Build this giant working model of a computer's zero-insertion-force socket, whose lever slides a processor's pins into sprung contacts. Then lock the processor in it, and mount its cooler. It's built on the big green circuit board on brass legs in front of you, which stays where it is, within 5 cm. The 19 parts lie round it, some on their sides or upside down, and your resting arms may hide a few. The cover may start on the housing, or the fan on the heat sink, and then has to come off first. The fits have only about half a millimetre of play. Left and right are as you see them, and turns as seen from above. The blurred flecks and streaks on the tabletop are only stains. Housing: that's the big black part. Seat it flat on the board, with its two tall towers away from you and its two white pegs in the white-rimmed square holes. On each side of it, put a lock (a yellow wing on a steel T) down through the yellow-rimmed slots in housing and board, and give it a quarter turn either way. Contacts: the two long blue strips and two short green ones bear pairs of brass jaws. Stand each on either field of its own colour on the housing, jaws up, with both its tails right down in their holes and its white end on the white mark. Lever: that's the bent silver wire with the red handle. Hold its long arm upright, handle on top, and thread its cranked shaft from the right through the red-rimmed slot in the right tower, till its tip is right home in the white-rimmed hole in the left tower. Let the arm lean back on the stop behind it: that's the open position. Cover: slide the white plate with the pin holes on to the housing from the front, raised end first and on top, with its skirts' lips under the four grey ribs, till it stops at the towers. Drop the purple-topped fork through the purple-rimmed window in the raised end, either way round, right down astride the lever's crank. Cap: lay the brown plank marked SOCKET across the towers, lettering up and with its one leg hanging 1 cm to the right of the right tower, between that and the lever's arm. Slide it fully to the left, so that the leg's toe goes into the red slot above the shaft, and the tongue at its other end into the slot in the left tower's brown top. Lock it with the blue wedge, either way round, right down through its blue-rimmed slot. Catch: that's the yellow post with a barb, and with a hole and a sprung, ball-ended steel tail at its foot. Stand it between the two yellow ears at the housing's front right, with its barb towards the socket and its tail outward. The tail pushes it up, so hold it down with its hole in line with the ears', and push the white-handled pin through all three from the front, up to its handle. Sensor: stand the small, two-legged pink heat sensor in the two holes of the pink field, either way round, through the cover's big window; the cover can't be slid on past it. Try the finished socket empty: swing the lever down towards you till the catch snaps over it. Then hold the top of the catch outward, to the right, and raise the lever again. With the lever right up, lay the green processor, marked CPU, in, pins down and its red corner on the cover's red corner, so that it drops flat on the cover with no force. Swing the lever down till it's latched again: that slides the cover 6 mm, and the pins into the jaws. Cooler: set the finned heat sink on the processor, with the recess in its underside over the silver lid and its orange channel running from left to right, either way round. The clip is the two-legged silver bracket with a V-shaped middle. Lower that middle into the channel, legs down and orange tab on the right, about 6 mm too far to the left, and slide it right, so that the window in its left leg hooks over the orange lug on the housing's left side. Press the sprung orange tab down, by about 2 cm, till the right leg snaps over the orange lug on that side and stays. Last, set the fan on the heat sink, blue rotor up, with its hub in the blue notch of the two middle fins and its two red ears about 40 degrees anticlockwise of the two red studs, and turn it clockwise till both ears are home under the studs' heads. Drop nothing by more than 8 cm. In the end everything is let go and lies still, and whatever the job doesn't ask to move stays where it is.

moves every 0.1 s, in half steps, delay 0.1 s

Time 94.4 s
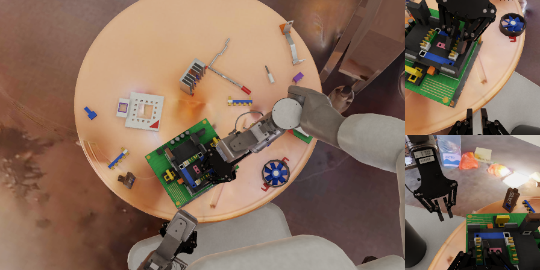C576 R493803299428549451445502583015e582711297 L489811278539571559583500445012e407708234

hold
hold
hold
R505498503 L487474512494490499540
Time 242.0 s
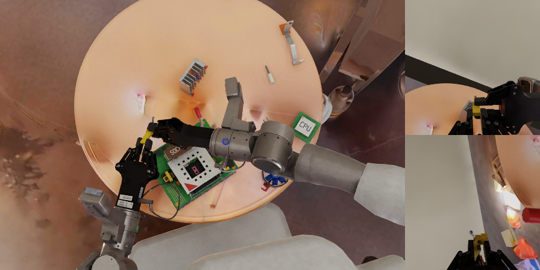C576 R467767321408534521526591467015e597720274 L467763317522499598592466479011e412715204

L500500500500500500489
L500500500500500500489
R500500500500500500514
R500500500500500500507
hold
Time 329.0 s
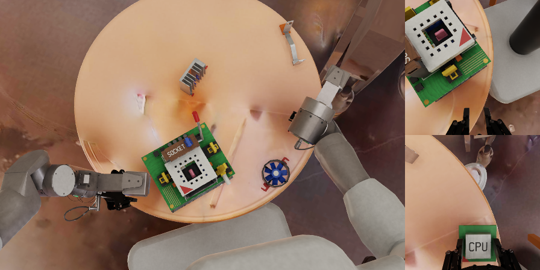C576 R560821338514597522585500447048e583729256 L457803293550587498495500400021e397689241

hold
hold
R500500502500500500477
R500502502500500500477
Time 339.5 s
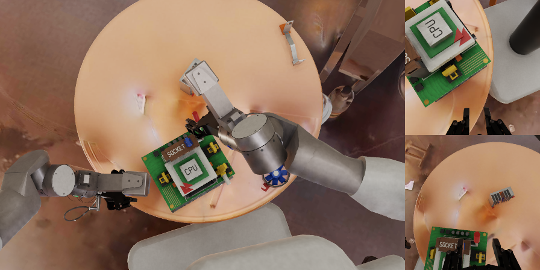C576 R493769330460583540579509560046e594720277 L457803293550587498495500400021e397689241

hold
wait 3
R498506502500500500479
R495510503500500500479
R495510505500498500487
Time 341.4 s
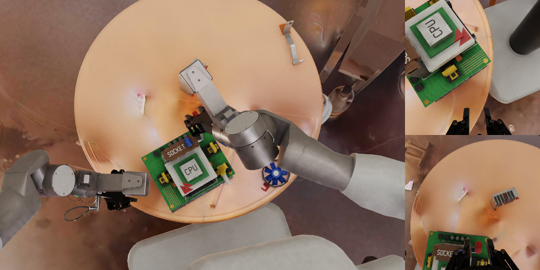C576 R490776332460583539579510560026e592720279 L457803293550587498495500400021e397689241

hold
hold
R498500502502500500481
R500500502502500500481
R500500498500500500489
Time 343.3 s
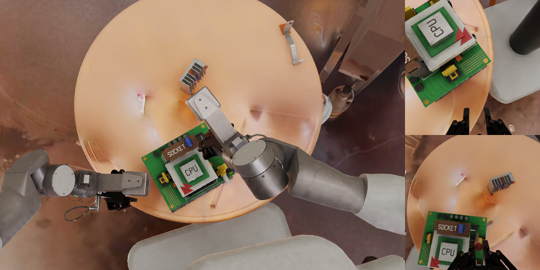C576 R498775319467584542579501561012e597721271 L457803293550587498495500400021e397689241

R544566413495506487490e516510438
R537580424492506490490e509510441
R533586434489506494490
R523578452491506496504
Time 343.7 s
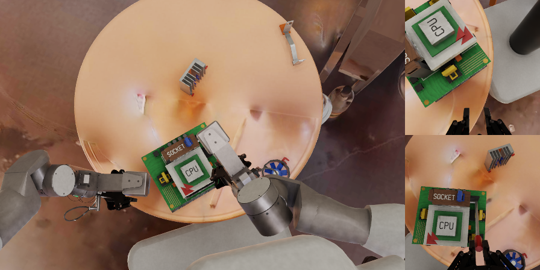C576 R506786306474587543582497557012e600722262 L457803293550587498495500400021e397689241

R516568465493504496500
R507554477492502498490
R503544484494502501490
R502534490496502501504
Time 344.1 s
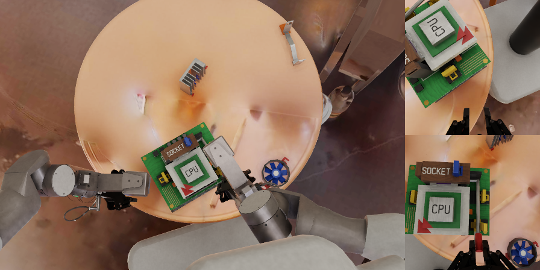C576 R509798300477589539584498554011e601722259 L457803293550587498495500400021e397689241

R500528492
R499524494500500502500
R499522496503500505500
R497512495
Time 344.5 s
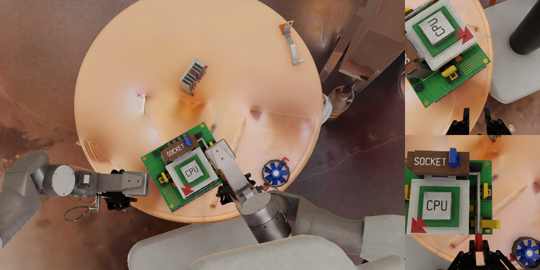C576 R510804300476589539585499553011e600723258 L457803293550587498495500400021e397689241

R499504496e500502490
hold
R497500495
R497500497
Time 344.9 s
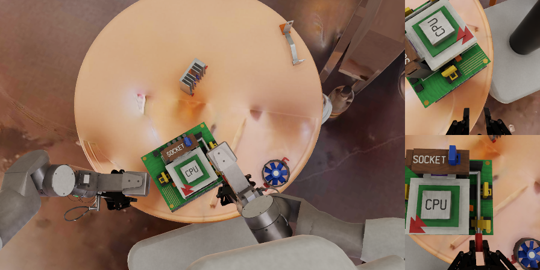C576 R510805300475588540585500553011e600723257 L457803293550587498495500400021e397689241

hold
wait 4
R498502498500500500514
R498502498500500500507
hold
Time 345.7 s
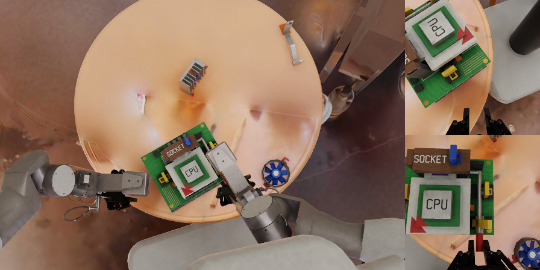C576 R509805299475588540585500553017e600723257 L457803293550587498495500400021e397689241

hold
hold
hold
hold
R504494501500500500521
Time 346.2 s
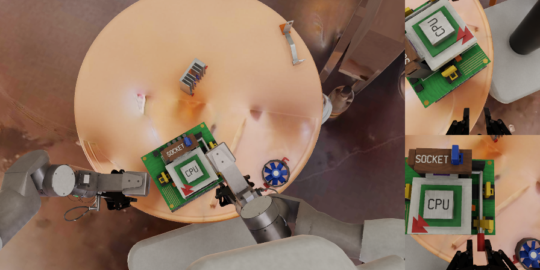C576 R509805299475588540585500553019e600723257 L457803293550587498495500400021e397689241

R504488499500500500521
R503482497500500500513
R503480497
R505474497
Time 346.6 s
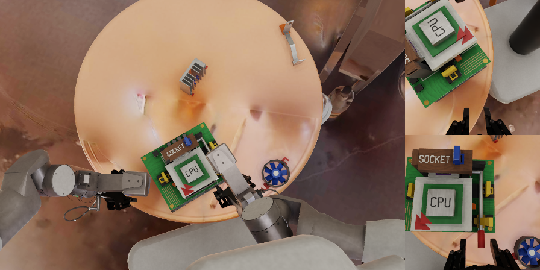C576 R509803298475588540584500554038e601722257 L457803293550587498495500400021e397689241

R507470497
R499454516502498502500
R492442535503494505500
R483420566507490506500
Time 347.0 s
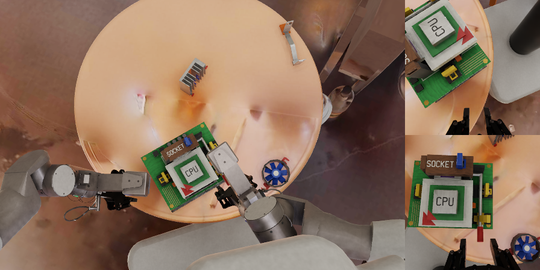C576 R509796298474588539584501555038e603721257 L457803293550587498495500400021e397689241

R478406583508486508500
R468422610514484511500
R465448623516482512500e495486560
R469474632514480509500e490484565
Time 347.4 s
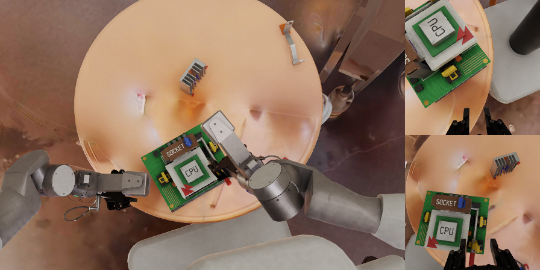C576 R503782314463584540576503564038e604718267 L457803293550587498495500400021e397689241

R470488635514480511500
R472504635516480510500
R473516631515480507500
R478552610511484506500
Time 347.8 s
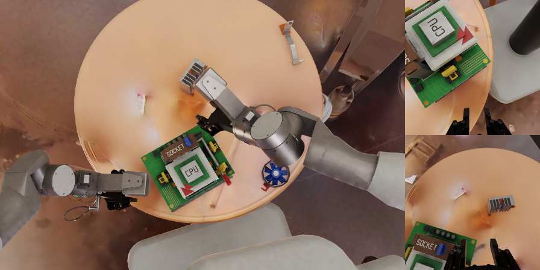C576 R496781338450577540565503576038e601715280 L457803293550587498495500400021e397689241

R479578596511488506500
R484594564505490503500
R486590552503492503500
R489568539504496501500e443518506
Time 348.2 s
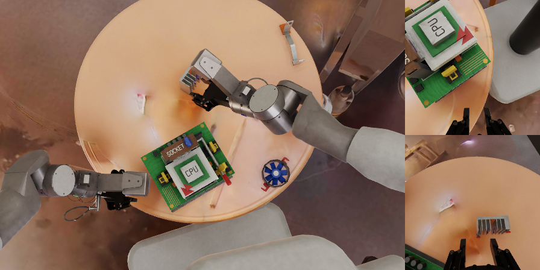C576 R492797355442572539557501582038e591715288 L457803293550587498495500400021e397689241

R494548527502498500500e454514502
R493518515
R500504508
R497494505
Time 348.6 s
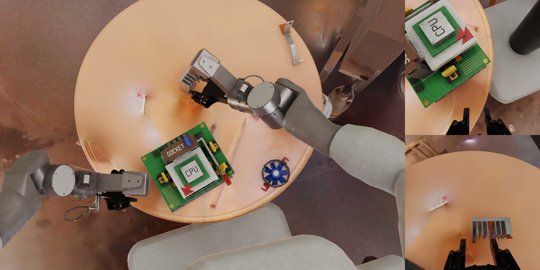C576 R491806358441571538556501583038e584717289 L457803293550587498495500400021e397689241

R497496503
R497496503
R497496503
R497496503
R497496503
R497496503
R497496503
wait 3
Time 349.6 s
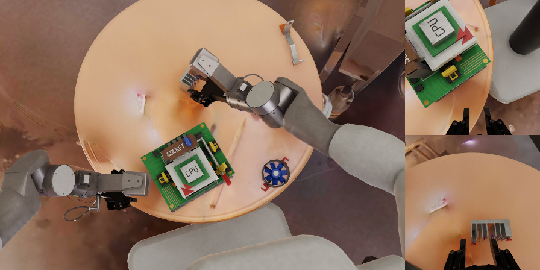C576 R490805359441571539555501583038e583717289 L457803293550587498495500400021e397689241

hold
R498504502
R495508505
R493508505
R493506505
R493508505
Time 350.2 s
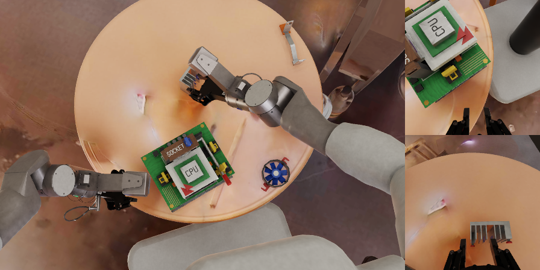C576 R489806360441571539556501583038e581718289 L457803293550587498495500400021e397689241

R493508505
R493510503
R491510502
R491510502
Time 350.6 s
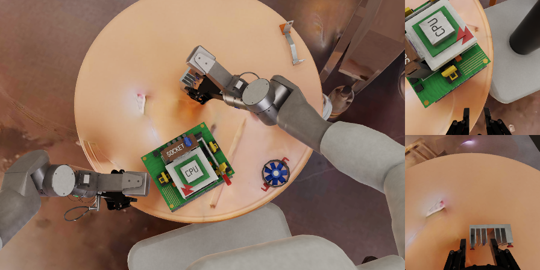C576 R488808361441571539556501583038e578718290 L457803293550587498495500400021e397689241

R491510502
R493510503
R493508503
R493508503
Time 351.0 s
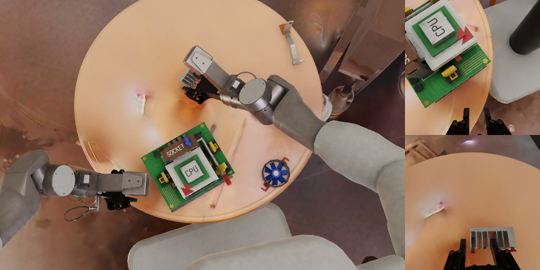C576 R487809362441571539556501583038e575718290 L457803293550587498495500400021e397689241

R493510503
R494508501
R496506501
R498504502
